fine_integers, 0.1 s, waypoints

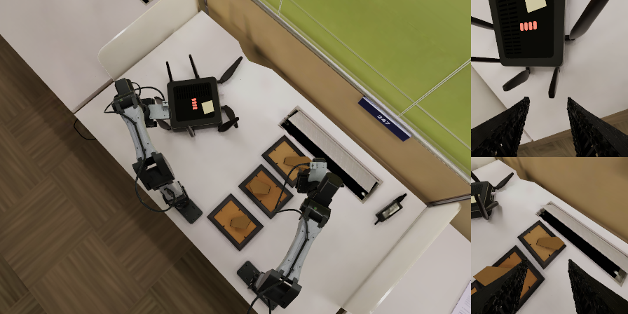R 409 -58 211, 51 50 -70, 68 -73 -3, 61. L 153 520 179, 29 5 -96, -61 -76 -22, 59. Camera 38 -50 1384, 18 18 -97, 71 -70 0
40899,-5769,21091,-24652,-9552,-10129,6119,15345,51954,17935,-27893,10210,-3859,5916

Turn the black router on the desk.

40904,-5768,21105,-24585,-9598,-10180,6018,15437,51894,17231,-27945,10213,-3788,6017
